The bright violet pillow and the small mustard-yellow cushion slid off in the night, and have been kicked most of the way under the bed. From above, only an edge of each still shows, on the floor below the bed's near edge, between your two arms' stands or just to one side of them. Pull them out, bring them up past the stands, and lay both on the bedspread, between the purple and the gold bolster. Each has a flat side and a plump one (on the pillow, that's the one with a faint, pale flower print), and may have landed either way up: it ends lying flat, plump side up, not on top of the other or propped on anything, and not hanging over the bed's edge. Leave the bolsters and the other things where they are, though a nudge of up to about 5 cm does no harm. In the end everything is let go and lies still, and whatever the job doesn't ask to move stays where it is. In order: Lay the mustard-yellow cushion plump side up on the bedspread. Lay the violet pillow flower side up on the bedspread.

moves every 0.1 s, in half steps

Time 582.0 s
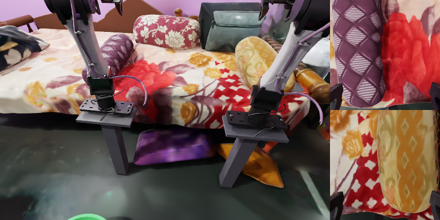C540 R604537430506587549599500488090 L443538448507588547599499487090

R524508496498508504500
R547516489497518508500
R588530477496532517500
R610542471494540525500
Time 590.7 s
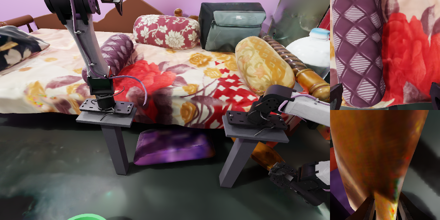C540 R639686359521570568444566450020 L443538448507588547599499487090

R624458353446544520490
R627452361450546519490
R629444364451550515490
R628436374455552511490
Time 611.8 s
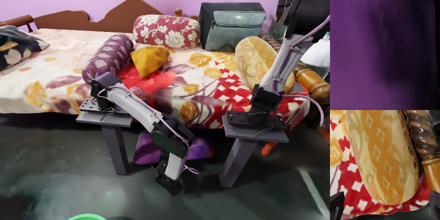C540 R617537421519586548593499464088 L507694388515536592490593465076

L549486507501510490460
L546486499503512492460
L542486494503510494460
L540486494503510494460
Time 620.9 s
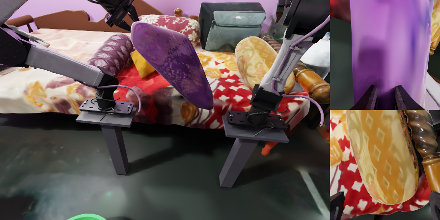C540 R617537421519586548593499464088 L483540391564575516569435531017

L736468840549484413490
L738494864553488410490
L724490849553490412490
L727514873557494412490
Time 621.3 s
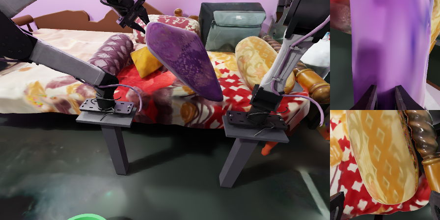C540 R617537421519586548593499464088 L490542399566573518566433534017

L713510856558496414490
L712536870562500413490
L697528852562502415490
L696552866566506415490
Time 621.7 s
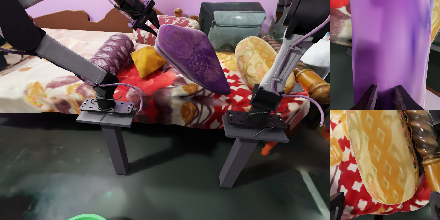C540 R617537421519586548593499464088 L497546409568571520562430535017

L690572871570508413490
L687594877574512412490
L673586856574512414490
L663602843574514416490
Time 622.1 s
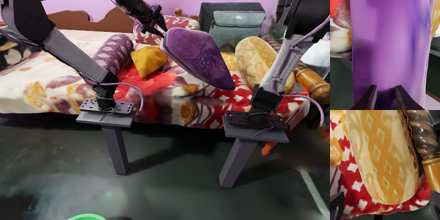C540 R617537421519586548593499464088 L503550419570568523559427535017

L654618828574514418490
L642636809572514420490
L630652790571514422490
L618668769569514427490
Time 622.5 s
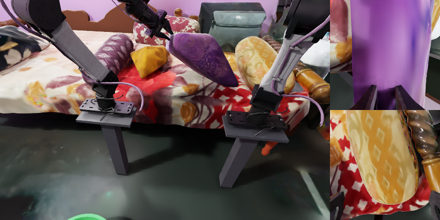C540 R617537421519586548593499464088 L509555429574563525555423532017

L608680748567514429490
L595694728564514433490
L583708707562512437490
L571712684556512442490
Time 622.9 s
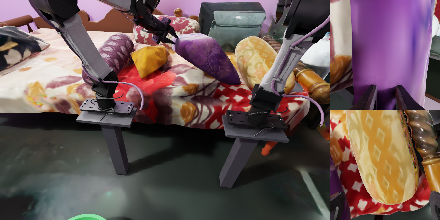C540 R617537421519586548593499464088 L515563440579555527549417526017

L557712661553510446490
L544692636547508451490
L529668610542506456490
L516640583536504462490
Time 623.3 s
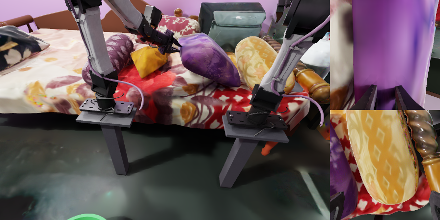C540 R617537421519586548593499464088 L521577453586543529541410513017

L506608558527502467490
L499568532517500474490
L498526516508498481490
L499510506505496489490
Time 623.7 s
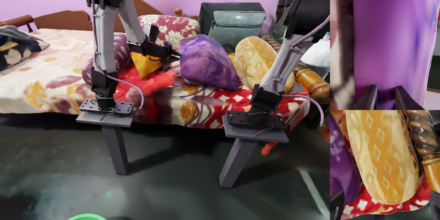C540 R617537421519586548593499464088 L522587457589533530533406506017

L501510506505496489490
L501510506505496489490
L501508506505496491490
L501504508505496491490
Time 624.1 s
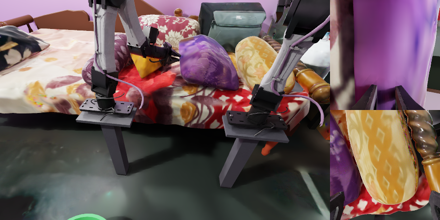C540 R617537421519586548593499464088 L522588457590531531531405506017

L501500508503498494490
L501498508504498496490
L499494506
L498494504
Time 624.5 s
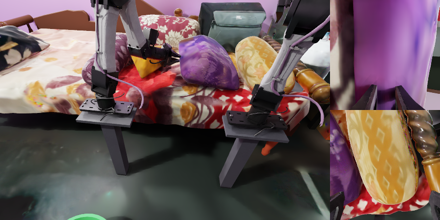C540 R617537421519586548593499464088 L522589458590530531530405506017

L498492504
L498492504
L498492504
L498492504
L498492504
L498492504
L498494504
L500494504
L498494504
L498494504
L500494504
L500494504
L500494502504500500540
L500494502504500500540
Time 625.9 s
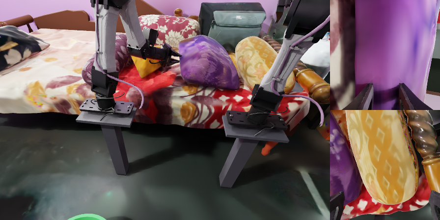C540 R617537421519586548593499464088 L521589459589531534530405508040

L502492500504502500540
L513486491508508497535
L515488488508510497530
L515492488508510497514
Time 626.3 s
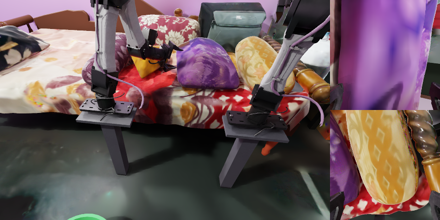C540 R617537421519586548593499464088 L520590460588532536530405510089

L511498491508508497500
L511504491508508497500
L511508491508508497500
L511508491508508497500
